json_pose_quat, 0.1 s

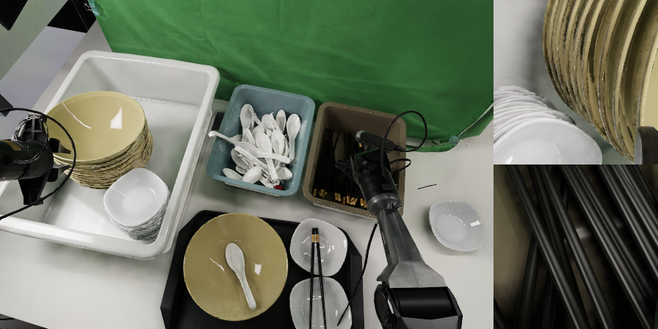R 571 -202 34, 39 -18 -90, -26 -96 8, 11. L 332 402 272, 48 16 -86, 85 14 50, 21. Camera 143 -7 774, 46 13 -88, 25 -97 -1
{"right": {"position": [0.571, -0.202, 0.034], "rotation": [0.068, 0.968, -0.120, 0.208], "gripper": 0.011}, "left": {"position": [0.332, 0.402, 0.272], "rotation": [0.141, 0.618, 0.741, 0.222], "gripper": 0.021}}

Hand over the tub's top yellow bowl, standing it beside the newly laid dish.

{"right": {"position": [0.570, -0.202, 0.049], "rotation": [0.067, 0.967, -0.121, 0.215], "gripper": 0.006}, "left": {"rotation": [0.141, 0.618, 0.741, 0.223], "gripper": 0.022}}
